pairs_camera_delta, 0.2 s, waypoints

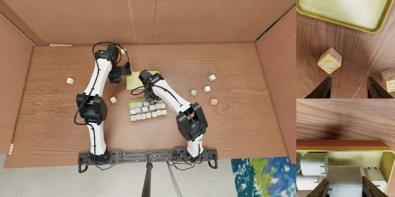R 31 3 894, 1 31 95, 98 -18 5, 34. L -192 -115 908, -1 30 95, 33 90 -28, 36. Camera 932, 0 -29 -96

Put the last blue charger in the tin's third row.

R: position x=+6 y=+2 z=+2 rotation rx=+0.4 ry=-0.1 rz=+0.6 grip=-11 | L: grip=-1
